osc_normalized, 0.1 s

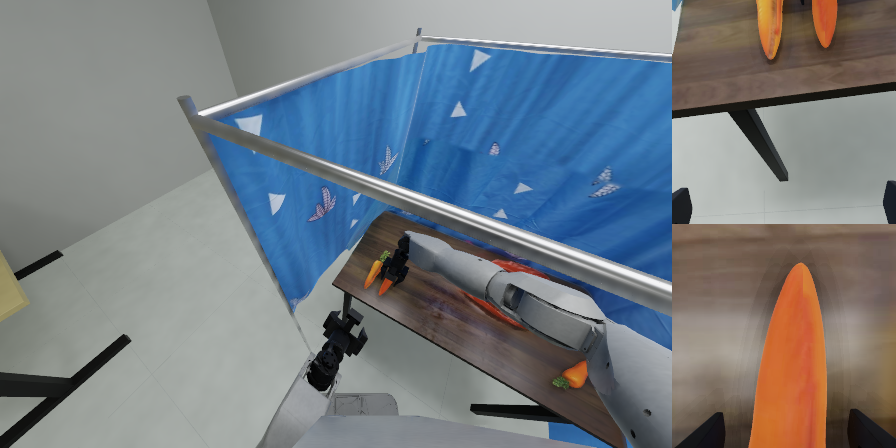R 559 -176 27, -33 23 -91, 55 83 1, 56. L 360 11 128, 69 -39 -61, -57 -81 -12, 89. Base. Camera 158 62 864, 66 0 -75, 0 -100 0

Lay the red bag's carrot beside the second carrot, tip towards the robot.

[0.000, 0.000, 0.000, 0.000, 0.000, 0.000, -0.34, 0.000, 0.000, 0.000, 0.000, 0.000, 0.000, -0.99, 0.000, 0.000, 0.000]
